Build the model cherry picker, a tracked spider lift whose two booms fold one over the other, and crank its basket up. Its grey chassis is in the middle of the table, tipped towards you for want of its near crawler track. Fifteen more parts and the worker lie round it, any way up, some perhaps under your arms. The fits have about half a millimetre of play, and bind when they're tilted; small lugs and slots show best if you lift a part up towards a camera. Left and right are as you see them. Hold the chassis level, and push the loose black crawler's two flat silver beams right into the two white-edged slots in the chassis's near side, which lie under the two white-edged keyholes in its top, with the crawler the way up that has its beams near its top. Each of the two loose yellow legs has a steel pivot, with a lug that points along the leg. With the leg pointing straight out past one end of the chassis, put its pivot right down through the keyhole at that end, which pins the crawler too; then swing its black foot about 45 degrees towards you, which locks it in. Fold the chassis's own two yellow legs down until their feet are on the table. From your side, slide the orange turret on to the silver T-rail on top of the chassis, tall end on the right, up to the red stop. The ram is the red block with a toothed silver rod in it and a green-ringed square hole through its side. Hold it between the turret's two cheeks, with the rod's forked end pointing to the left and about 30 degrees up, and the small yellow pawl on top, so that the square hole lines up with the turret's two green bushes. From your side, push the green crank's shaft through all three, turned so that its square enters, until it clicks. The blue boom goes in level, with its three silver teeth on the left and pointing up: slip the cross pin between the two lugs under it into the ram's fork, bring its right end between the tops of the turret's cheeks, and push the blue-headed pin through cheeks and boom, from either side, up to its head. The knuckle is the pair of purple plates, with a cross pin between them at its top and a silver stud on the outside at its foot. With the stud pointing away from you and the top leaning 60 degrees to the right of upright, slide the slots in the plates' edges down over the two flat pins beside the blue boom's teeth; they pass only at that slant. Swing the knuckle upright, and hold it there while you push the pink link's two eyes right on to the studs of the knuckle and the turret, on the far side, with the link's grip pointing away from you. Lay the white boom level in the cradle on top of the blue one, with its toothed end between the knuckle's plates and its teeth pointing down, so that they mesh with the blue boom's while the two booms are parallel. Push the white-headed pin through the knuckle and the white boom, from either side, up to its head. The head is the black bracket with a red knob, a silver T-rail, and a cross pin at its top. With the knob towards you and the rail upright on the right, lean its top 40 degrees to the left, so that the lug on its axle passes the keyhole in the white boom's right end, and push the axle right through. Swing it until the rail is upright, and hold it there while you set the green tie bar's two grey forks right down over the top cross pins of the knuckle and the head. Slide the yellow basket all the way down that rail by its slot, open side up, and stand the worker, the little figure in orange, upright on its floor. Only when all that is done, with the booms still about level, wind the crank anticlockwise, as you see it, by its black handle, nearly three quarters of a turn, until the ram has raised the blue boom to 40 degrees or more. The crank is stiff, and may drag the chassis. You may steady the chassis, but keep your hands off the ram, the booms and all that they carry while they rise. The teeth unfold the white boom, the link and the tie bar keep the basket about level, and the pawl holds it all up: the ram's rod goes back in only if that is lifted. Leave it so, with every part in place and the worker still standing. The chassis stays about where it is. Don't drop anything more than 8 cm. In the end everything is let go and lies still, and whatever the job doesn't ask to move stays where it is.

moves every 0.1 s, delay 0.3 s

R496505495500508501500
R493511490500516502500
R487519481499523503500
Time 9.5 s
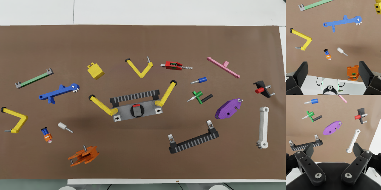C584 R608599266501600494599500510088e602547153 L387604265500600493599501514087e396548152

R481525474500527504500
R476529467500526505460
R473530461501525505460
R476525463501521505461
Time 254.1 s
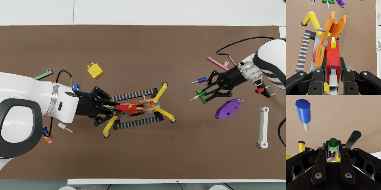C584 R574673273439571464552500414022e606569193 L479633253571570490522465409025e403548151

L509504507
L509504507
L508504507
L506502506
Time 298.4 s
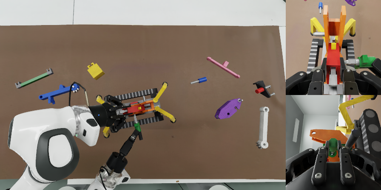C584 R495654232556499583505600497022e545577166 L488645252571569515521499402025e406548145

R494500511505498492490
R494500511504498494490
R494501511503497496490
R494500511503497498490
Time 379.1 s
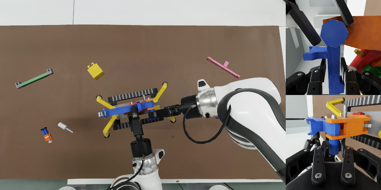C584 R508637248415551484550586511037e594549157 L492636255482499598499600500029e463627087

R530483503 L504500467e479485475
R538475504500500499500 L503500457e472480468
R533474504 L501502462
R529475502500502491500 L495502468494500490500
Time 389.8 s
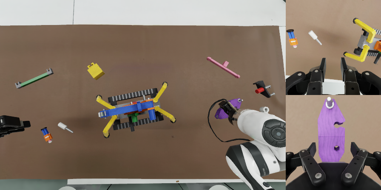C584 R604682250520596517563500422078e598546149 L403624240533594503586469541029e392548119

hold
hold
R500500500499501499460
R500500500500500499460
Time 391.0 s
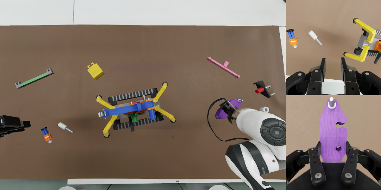C584 R604682250521596517563500422055e598546149 L403624240533594503586469541029e392548119

hold
R499497500
R499494500
R499487500
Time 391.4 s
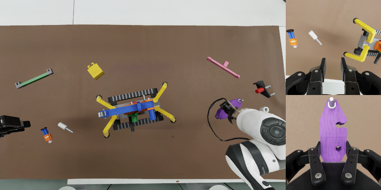C584 R604682250521596516563499422055e598546149 L403624240533594503586469540029e392548119

R499479500
R498468499
R498458498
R497463496
R497472494
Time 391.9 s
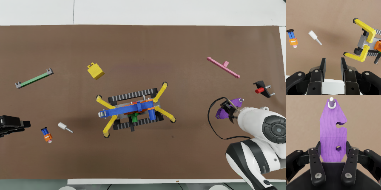C584 R604680251520597515563499422055e598546148 L403624240533594503586468540029e392548119

R497482493
R498490493
R498493493
R498493493
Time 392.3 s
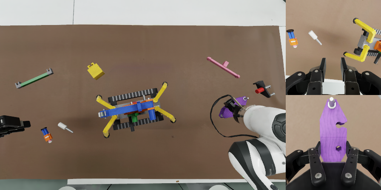C584 R604672252521597515563498422055e597546144 L403624240533594503586468540029e392548119

R499493493
R499494493
R500496494
R500498496
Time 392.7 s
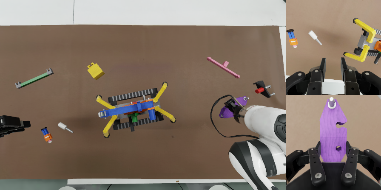C584 R604671252520597515563499422055e596546142 L403624240533594503586468540029e392548119

hold
hold
R500502502
R500502502
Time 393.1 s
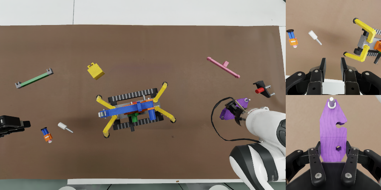C584 R604670250521596516563500422055e596545140 L403624240533594503586468540029e392548119

R500502502
R500502502
R500502502
R500502502
R500502502
R500502502
R500502502
R499502502
R499502502
R499502502
R499502503
R500501503
R500500503
R500499503
R500499503
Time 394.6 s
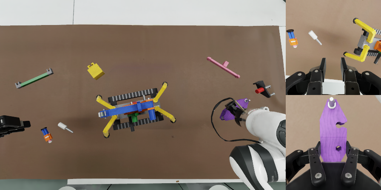C584 R604671249521597516563499422055e596545140 L403624240533594503586468540029e392548119

R500499502
hold
hold
hold
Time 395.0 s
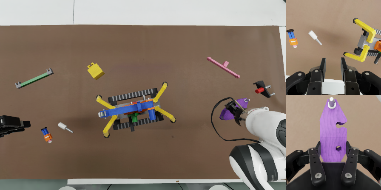C584 R604670250520597516563500422055e596545140 L403624240533594503586468540029e392548119

hold
R492493497497496505490 L513492497497499495500
R484487493493492510490 L526485494494499490500
R485486493493492509490 L525484493493499490500
R481480490493491508490 L531480492492500491524
R475477487493491508490 L537476492492500491524
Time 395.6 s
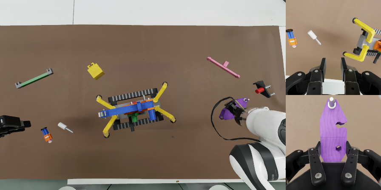C584 R602670250515598515565501424055e596545140 L405623239537593502584466541029e392548119

R469473483493490510490 L544473491491499490523
R477475484495493507490 L535478494492499493509
R475471481495493507490 L535478493492499494500
R471469478495492508490 L538477492491499493500
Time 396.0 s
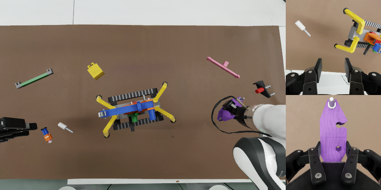C584 R596666249504600508572503430055e597545139 L415619237546589498581459542053e391548119

R465465476494491510490 L544475490491499492500
R473470479496493507490 L535479492492499494500
R472469479497493507490 L536480492492499495500
R470469477497493508490 L539479490491499494500
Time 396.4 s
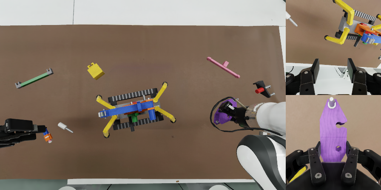C584 R587660246495600503576506436055e597545137 L425613235552585494578456544053e391548119

R465466474496493509490 L545478489491499493500
R473471478497494507490 L536481491492499495500
R472470477497494507490 L537483490492499495500
R470470476497494508490 L540482489491499494500
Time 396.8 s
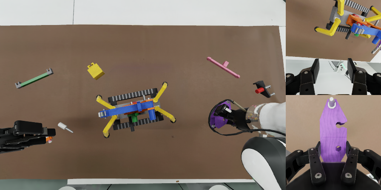C584 R578653243487599498580510441055e597545133 L436609232557581490575453547053e391548120

R466468474496493509490 L546481487491500493500
R474473478497495507490 L536485489492500495500
R473472477497495507490 L538487488492500495500
R471471476497495507490 L541489488491500494500
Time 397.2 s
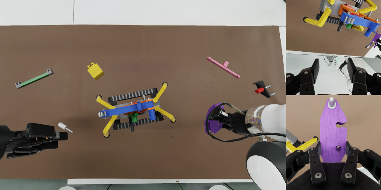C584 R569646239479598494583515446055e597545130 L447606230562577487572451549053e391548120

R466469474497494508490 L547489487491500493500
R474474477498495506490 L538492490492500495500
R473473476498495507490 L538498490492499495500
R471472475497494508490 L541503490492499494500
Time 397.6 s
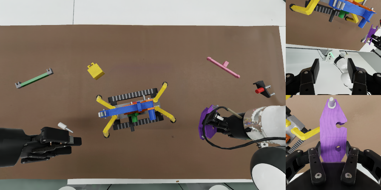C584 R560639236472596490584519450055e598545129 L458603226567573483569449551053e392548121

R466470473497494509490 L546506488491499493500
R474475477498495507490 L537507490492499495500
R473475476498495507490 L535513489494499498500
R471474474497495508490 L535518489496498499500
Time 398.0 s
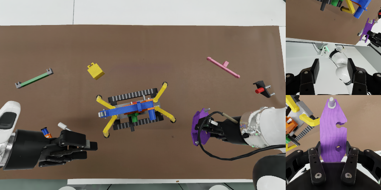C584 R550633232465593487585525454055e598545127 L469603223571567478566447553053e392548122

R466472472497494509490 L539522487497498499500
R475477475498495507490 L532517488497498499500
R474477475498495507490 L520510491497499500500
R471476473498494508490 L510502495497499500500
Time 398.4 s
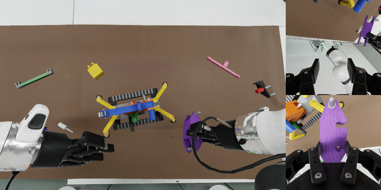C584 R540627229458589483585532458055e599545127 L479609221572565477565447555053e393547124

R466474471498494510490 L506497498497499499500
R474479475498495507490 L505496499497499499500
R473480474498495508490 L505496499497499499500
R470480472498494509490 L505496498497499499500
